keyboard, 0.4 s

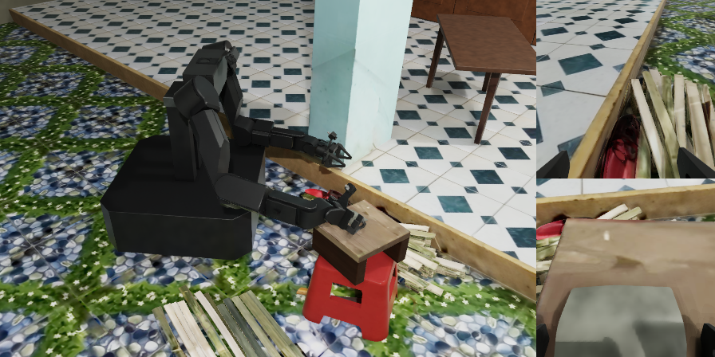R 280 1029 1275, 67 57 48, 59 -2 -80, 98. L 334 1127 1780, 86 18 -49, -49 -1 -87, 69. Base. Camera 1412, 0 56 83, 100 0 0

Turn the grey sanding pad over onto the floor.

R> d1 r1 x5 B 0 0 -0.1
